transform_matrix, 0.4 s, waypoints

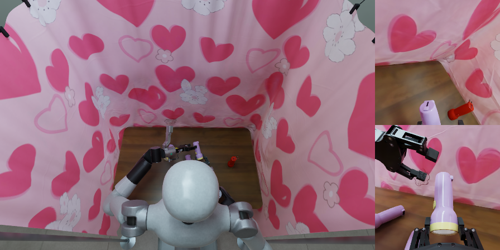R 400 -76 111, 93 36 3, 36 -93 1, 45. L 444 -18 197, 42 -81 -42, -47 -59 66, 61. Camera -90 7 1364, 51 0 -86, 1 -100 0
right matrix: -0.029 0.364 0.931 0.400 0.002 -0.931 0.364 -0.076 1.000 0.013 0.026 0.111; gripper: 0.045
left matrix: 0.776 -0.471 0.419 0.444 0.079 -0.587 -0.806 -0.018 0.626 0.659 -0.418 0.197; gripper: 0.061

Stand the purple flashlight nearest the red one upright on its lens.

right matrix: -0.147 0.377 0.915 0.408 -0.038 -0.926 0.375 -0.074 0.988 0.020 0.150 0.120; gripper: 0.034
left matrix: 0.788 -0.463 0.406 0.440 0.074 -0.583 -0.809 -0.008 0.612 0.667 -0.425 0.196; gripper: 0.062
